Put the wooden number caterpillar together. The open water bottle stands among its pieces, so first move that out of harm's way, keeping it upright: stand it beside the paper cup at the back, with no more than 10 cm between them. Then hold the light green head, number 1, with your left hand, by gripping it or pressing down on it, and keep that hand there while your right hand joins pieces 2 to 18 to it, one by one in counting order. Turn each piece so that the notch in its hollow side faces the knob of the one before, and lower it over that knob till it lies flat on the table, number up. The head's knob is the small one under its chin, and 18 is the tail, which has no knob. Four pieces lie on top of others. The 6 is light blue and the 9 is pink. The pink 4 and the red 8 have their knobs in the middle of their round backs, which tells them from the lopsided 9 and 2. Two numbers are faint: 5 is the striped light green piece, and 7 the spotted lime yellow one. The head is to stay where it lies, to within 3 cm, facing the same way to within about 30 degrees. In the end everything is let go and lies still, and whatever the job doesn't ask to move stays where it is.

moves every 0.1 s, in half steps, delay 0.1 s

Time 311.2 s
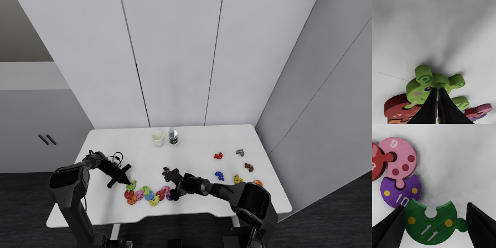C546 R492708330479595524575500566060 L426716344552584484565473571000

R472498460502474508490 L498508496
R476498467502478508490 L498508496
R478500471501484505490 L498508496
R482504483501490505490 L498508496
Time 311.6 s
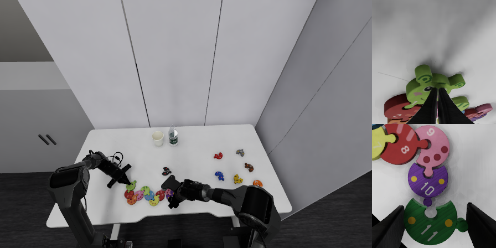C546 R489708324474594522564500577060 L426716344552584484565473571000

R488508493 L498506496
R493512500 L498508496
R493516503 L498508496
R495514501 L498508496
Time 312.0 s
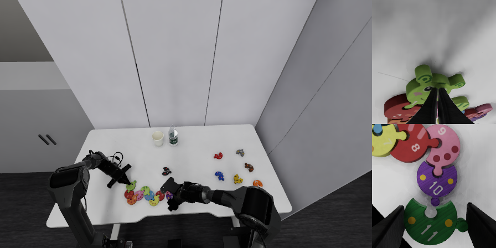C546 R488708323472593522561500579060 L426716344552584484565473571000

R496516502 L498508496
R498518503 L498508496
R499518506 L498508496
R500518507 L498508496
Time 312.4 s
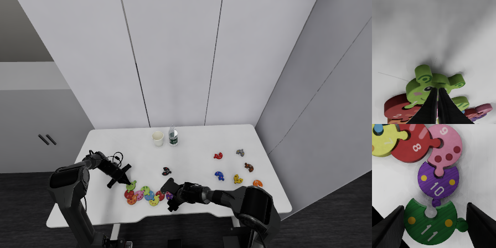C546 R488709322471593522560500580060 L426716344552584484565473571000

R499516506 L498508496
R498512503 L498508496
R498510503 L498508496
R498510503 L498508496
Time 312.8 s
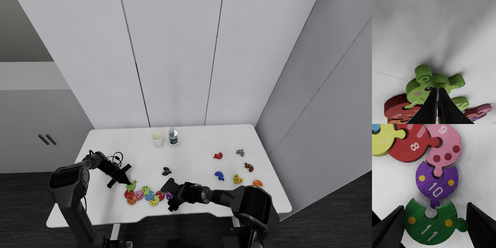C546 R488710323471593522560500580060 L426716344552584484565473571000

R498510503 L498508496
R498508503 L498508496
R499504502 L498508496
L498508496
